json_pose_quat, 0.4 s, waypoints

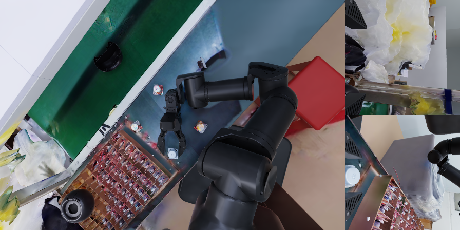R 192 -124 20, -19 91 -37, 98 20 0, 62. L 481 349 240, 94 -23 -25, -24 -97 -2, 108. Camera 94 -336 853, 16 6 -99, -96 -24 -17
{"right": {"position": [0.192, -0.124, 0.020], "rotation": [0.436, -0.524, -0.642, -0.352], "gripper": 0.062}, "left": {"position": [0.481, 0.349, 0.240], "rotation": [0.069, 0.784, -0.101, 0.608], "gripper": 0.108}}

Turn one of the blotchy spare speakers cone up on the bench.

{"right": {"position": [0.192, -0.121, 0.015], "rotation": [0.436, -0.524, -0.640, -0.354]}}
